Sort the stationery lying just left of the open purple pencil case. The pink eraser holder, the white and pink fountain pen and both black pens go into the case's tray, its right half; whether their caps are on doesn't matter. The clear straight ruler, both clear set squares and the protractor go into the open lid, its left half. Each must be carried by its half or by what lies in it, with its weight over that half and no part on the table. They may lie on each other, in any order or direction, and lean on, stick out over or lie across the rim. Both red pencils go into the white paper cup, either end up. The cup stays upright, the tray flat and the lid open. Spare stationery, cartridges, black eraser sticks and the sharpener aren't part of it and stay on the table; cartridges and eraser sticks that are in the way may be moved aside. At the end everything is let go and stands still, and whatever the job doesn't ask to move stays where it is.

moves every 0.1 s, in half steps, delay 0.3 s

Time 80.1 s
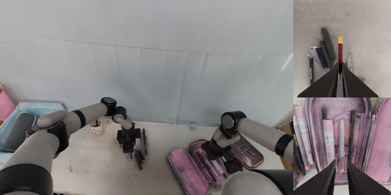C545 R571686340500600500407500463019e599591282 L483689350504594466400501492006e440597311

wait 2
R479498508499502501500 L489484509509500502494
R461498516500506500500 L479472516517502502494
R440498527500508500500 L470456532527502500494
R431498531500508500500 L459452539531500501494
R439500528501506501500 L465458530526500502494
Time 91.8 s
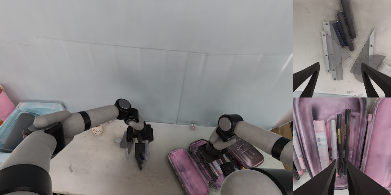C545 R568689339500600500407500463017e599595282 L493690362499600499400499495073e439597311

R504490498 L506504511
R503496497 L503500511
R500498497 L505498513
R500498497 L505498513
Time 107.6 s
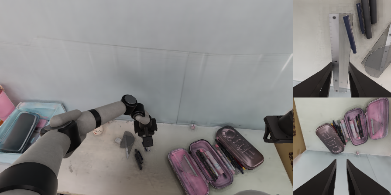C545 R595622324499598520400499500017e597552240 L500690369501600500401501488028e446600313

L493518496
L496516499504498487500
L496514499505500477500
L486512501504498487500
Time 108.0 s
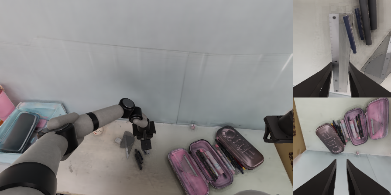C545 R595622324499598520400499500017e597552240 L498693367503600499401503488028e443602312

L489508500504498484500
L504502501504500471500
L501504501504500466500
L487508502504498469500
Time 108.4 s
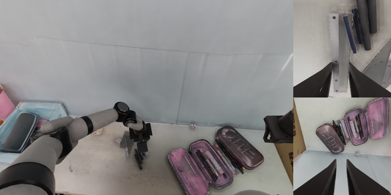C545 R595622324499598520400499500017e597552240 L498695367516599502402516488028e439604310

L493506499504500469500
L499504499506500467500
L500502500503500481500
L496504499
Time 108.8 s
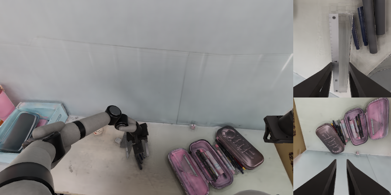C545 R595622324499598520400499500017e597552240 L498696367539592505409539489028e435606308

hold
hold
L502498504
L502498504
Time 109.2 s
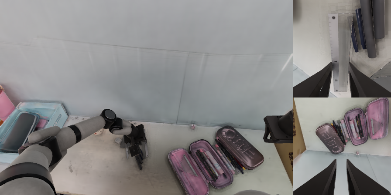C545 R595622324499598520400499500017e597552240 L497696367546589505412546489028e432608307

hold
hold
hold
hold
hold
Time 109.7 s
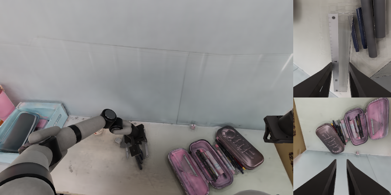C545 R595622324499598520400499500017e597552240 L498696367546589506412546489028e432608307

hold
L504486496499498507500
L509470490496496516500
L521454484497496527500
L523450481497494536500
L534460469497494530500
L542472463497492521500
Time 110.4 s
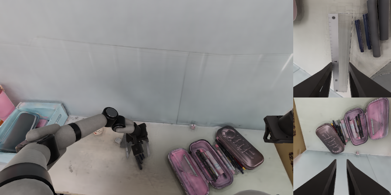C545 R595622324499598520400499500017e597552240 L501691365537593505408537487028e432604307

L542484460495492514500
L546492455495492512500
L549498455496492513500
L556502448495492512500
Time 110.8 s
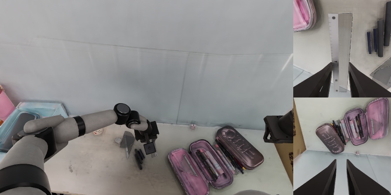C545 R595622324499598520400499500017e597552240 L509684359522597504404522481028e434599308

L539502463496496507500
L535502464496496507500
L538506459496490510500
L555504442493492510500
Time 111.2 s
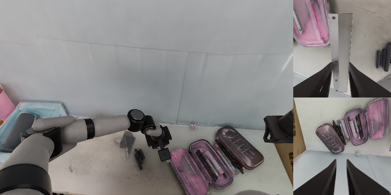C545 R595622324499598520400499500017e597552240 L520683351516599504404517477028e438599310

L543500456495498506500
L536504460496496507500
L536508457495490512500
L555506442493492510500
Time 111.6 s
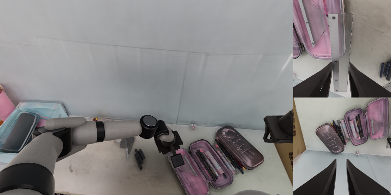C545 R595622324499598520400499500017e597552240 L529682344512599504405512472028e444601311

L541500456495498506500
L531510460495498509500
L524522465495492512500
L534522460495494509500
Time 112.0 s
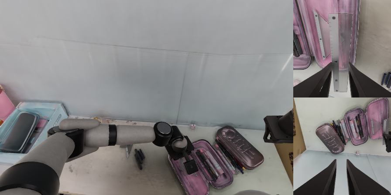C545 R595622324499598520400499500017e597552240 L538683337507600503406508467028e451603312

L526516469496496507500
L508514485499496507500
L497520492497498506500
L491526495
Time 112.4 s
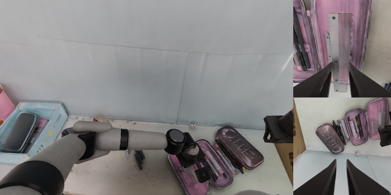C545 R595622324499598520400499500017e597552240 L545685331503600501407503464028e457606313

L490528496
L495524493
L497520494
L498520493
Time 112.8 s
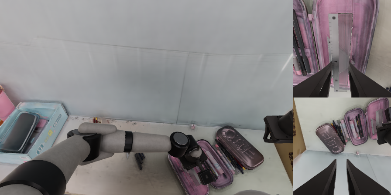C545 R595622324499598520400499500017e597552240 L545688331501600500407501462028e460608312

L497522494
L497518494
L496512496500500503514
L496508496501500501509
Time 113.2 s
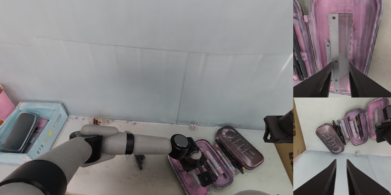C545 R595622324499598520400499500017e597552240 L546691330501600500407501462028e461609312

L494506497499500501505
L493506496
L493506496
L494504497
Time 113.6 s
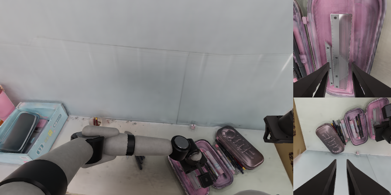C545 R595622324499598520400499500017e597552240 L546692330501600500407501463038e461610312

L496504499
L496504499
L497502497
hold
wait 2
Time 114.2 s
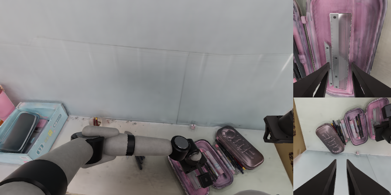C545 R595622324499598520400499500017e597552240 L546692330501600500407501463038e461610312

L499482499
L499464499
L477456519503504500500
L459454536504510498500
L455468540503508500500
L451484539500508500508
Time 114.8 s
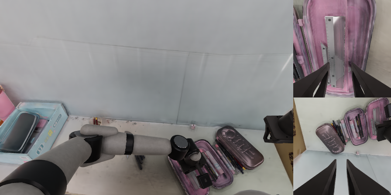C545 R595622324499598520400499500017e597552240 L544688329500600499406500465038e458607312

L449492538501512499508
L441494546501512499505
L440494551503512497507
L443492551503514497506
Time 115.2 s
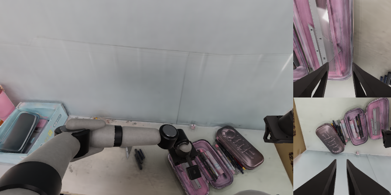C545 R595622324499598520400499500017e597552240 L533685336499600499404498473045e451602313

L437496554504512498500
L439496555504512498506
L440494554504512498506
L440494554504512498500
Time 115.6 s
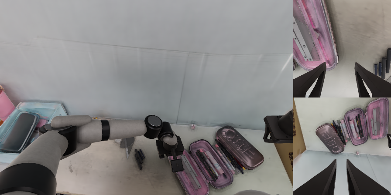C545 R595622324499598520400499500017e597552240 L521685343500600498401499484051e444599312

L440494554504512498507
L439494552503512497506
L440494551501514499500
L440494551503514500506
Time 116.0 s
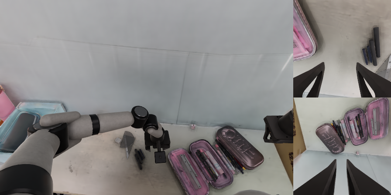C545 R595622324499598520400499500017e597552240 L509685352499600499400499494059e440596311

L443494551504512498506
L443494548503512497500
L440496548501514499507
L444498544501514499506
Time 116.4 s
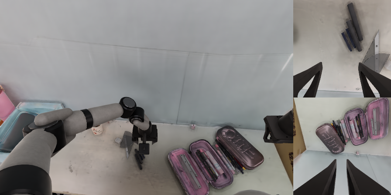C545 R595622324499598520400499500017e597552240 L495684362500600499400500506066e440595311

L458498537501512499500
L476498524500508497500
L487510518500506497500
L493520513501506496500
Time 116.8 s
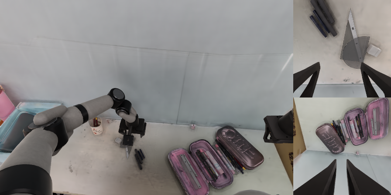C545 R595622324499598520400499500017e597552240 L483684370498600500401498514072e441595312

L495524509
L496518507
L498512509500502497500
L499508507
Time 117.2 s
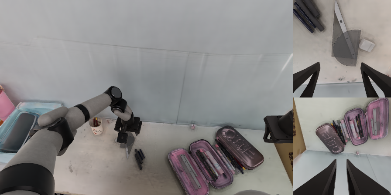C545 R595622324499598520400499500017e597552240 L479687372499600500402499518072e443597313

L500510506500504497500
L499510507
L499510507
L502506504
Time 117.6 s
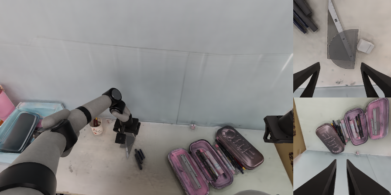C545 R595622324499598520400499500017e597552240 L477690374499600500402499520072e444600313

L503502503
L506498503
L506496503
L506496503
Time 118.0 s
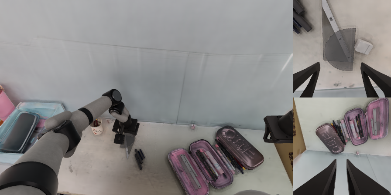C545 R595622324499598520400499500017e597552240 L476692374499600500402499520072e445601314

L504496504
L506496503
hold
hold
hold
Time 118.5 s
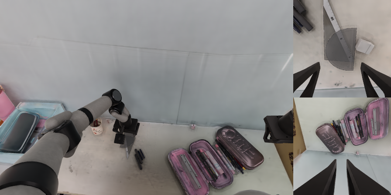C545 R595622324499598520400499500017e597552240 L477691374500600500402500520072e445601314

L500508500
L500516500
L500528500500498500500
L501534499500496500500
L503528497
L504516501
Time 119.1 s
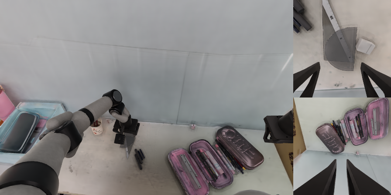C545 R595622324499598520400499500017e597552240 L477694375500600500402500520072e446603314

L503510506
L502510504
L501508501500498500495
L501504501500498500495
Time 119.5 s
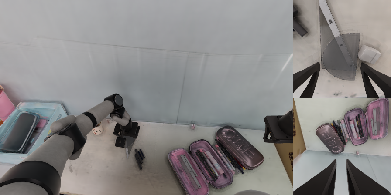C545 R595622324499598520400499500017e597552240 L477698374500600500402500519072e448605314

L503500503501500499490
L503500503501500499490
L500502503501500501490
L500502503501500501490
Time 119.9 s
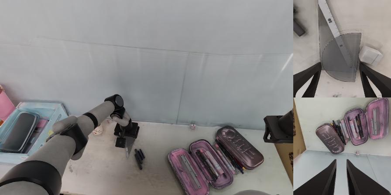C545 R595622324499598520400499500017e597552240 L477699374500600499402500519064e449605314

L500500503501500501495
L500500503501500501495
L499482501500500500495
L499462501500500500505
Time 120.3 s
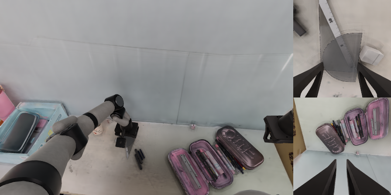C545 R595622324499598520400499500017e597552240 L477699374500600500402500519059e448605314

L494446503
L493442505
L493466502
L494488500
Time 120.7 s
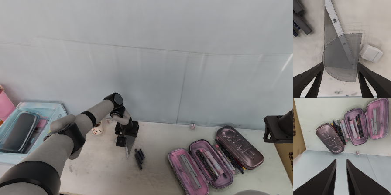C545 R595622324499598520400499500017e597552240 L478693374501600500402501518059e447603314

L494500497
L496502496
L498500496
hold
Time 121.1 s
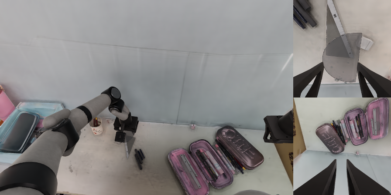C545 R595622324499598520400499500017e597552240 L477689375501600501402500518059e445599314

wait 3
L518486486
L534472474
L548472474503492500500
L553476475504486501500
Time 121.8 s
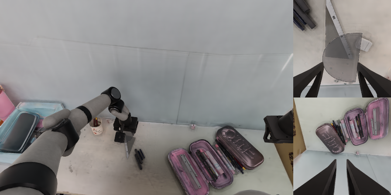C545 R595622324499598520400499500017e597552240 L478689372500600498402500519059e444598313

L552486467501486501500
L532492480503492500500
L533496482503490500500
L539498476503484503500
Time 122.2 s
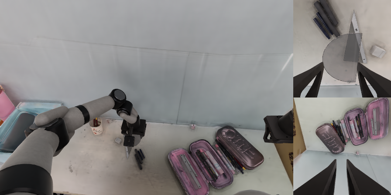C545 R595622324499598520400499500017e597552240 L490685365500600499401500512059e440595312

L558498461500486500500
L543496477501490499500
L537496480503490500500
L547498472501486501500
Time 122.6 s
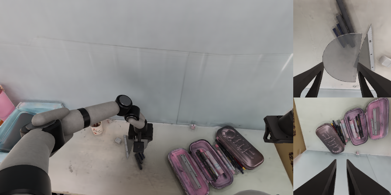C545 R595622324499598520400499500017e597552240 L498684358500600499400500504059e438595311

L562498459500486500500
L546498474501490499500
L544500473501492499500
L550500470500486500500
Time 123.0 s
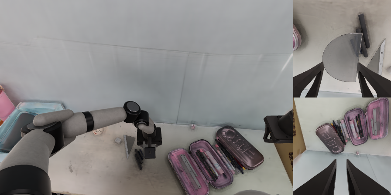C545 R595622324499598520400499500017e597552240 L507684353499600500400499495059e439595311

L563500455499486499500
L551498468500492497500
L545500471500492500500
L548502468501484501500
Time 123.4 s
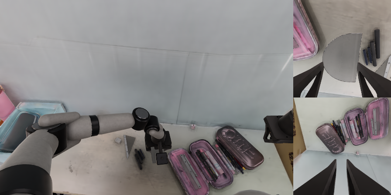C545 R595622324499598520400499500017e597552240 L517684346500600500401500487059e441597311

L566500452499486499500
L552498464499494499500
L546498474501492499500
L550500470500486500500
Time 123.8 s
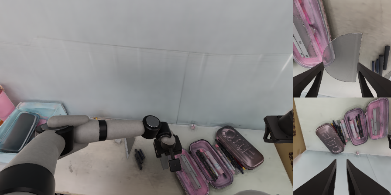C545 R595622324499598520400499500017e597552240 L526684339500600500402500479059e445599312

L564500453499486499500
L552496467500492497500
L545502471501492499500
L541510476501486501500
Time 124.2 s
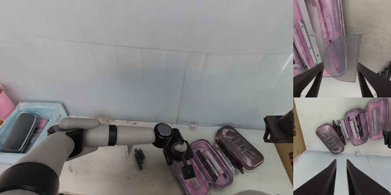C545 R595622324499598520400499500017e597552240 L537684331500600500404500471059e452603313

L545512468500490500500
L540508480501490499500
L522506493503492500500
L510514498
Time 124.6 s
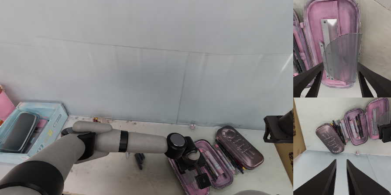C545 R595622324499598520400499500017e597552240 L545685325501600499406500466059e457606313

L506520503
L503522506
L505518507
L509514508
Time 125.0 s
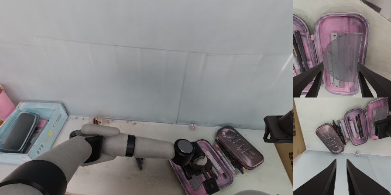C545 R595622324499598520400499500017e597552240 L548687322500600499407500464059e461609312

L510514507
L509514505
L507512507
L505506507503498500514
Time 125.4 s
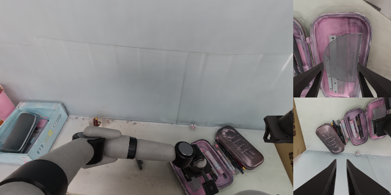C545 R595622324499598520400499500017e597552240 L548690322500600498407499463059e462610312

L503502508504498498508
L505500507
L503500508
L505500510
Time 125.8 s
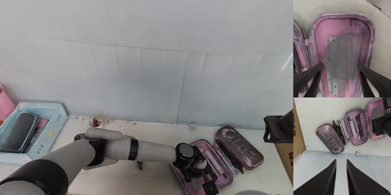C545 R595622324499598520400499500017e597552240 L548692322500600499407499463069e463611311

L503500506
L502500504
hold
hold
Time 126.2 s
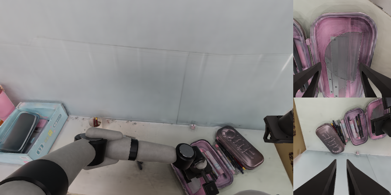C545 R595622324499598520400499500017e597552240 L549692323501600500407500463067e463611311

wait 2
L500482500
L499462501
L475458518
L452464532497502500500
L441478538497502503500
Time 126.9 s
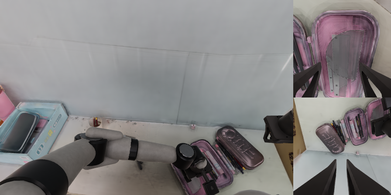C545 R595622324499598520400499500017e597552240 L549690323501600501407501463067e461610312

L441490535497504503500
L444492535499506501500
L439494539499504501500
L462494527
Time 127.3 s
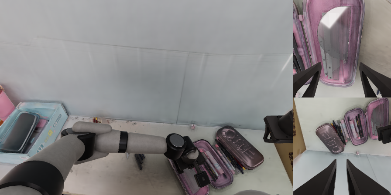C545 R595622324499598520400499500017e597552240 L539685330500600501407500464067e454605312

L463494526499504499500
L456494533497506497500
L437494548499502499500
L456496533
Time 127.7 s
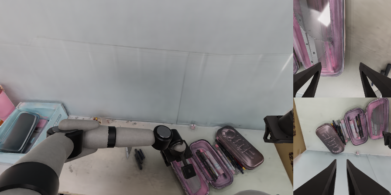C545 R595622324499598520400499500017e597552240 L530685336500600500405500468067e447602312

L457498529500502500500
L455496532
L440494548500502500500
L453496536
